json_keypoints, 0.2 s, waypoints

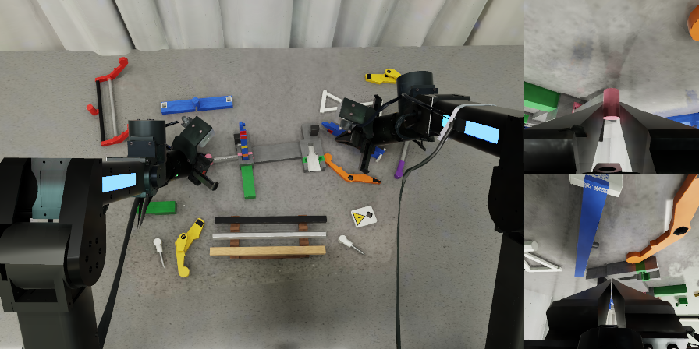R 501 -170 49, 26 61 -75, -93 37 -2, 0. L 488 125 31, 42 -50 -76, 71 70 -7, 15. Camera 148 36 761, 37 -4 -93, -9 -100 0
{"right": {"points": [469.9, -243.6, 138.1, 510.2, -173.7, 48.7, 491.7, -166.2, 48.4]}, "left": {"points": [437.7, 185.0, 121.5, 500.4, 137.1, 29.3, 475.6, 112.8, 31.7]}}

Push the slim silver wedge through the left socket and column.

{"right": {"points": [472.0, -233.5, 126.8, 505.9, -164.3, 34.2, 487.0, -157.8, 34.3]}, "left": {"points": [437.4, 182.7, 121.3, 494.6, 129.4, 29.8, 480.3, 115.4, 31.1]}}
